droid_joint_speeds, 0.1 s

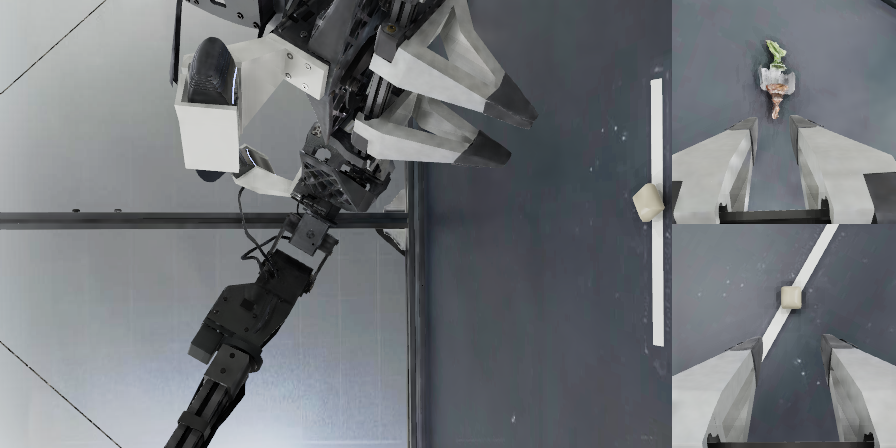R joints -19 9 36 -117 -31 81, 28 -48 80, -32 55 -77, 87 50 0, 31. L joints 39 47 -19 104 -37 -111, 306 -116 72, -10 -86 -50, -87 -16 46, 19. Camera -300 1 232, 99 1 -17, -17 1 -99

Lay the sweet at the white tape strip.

done
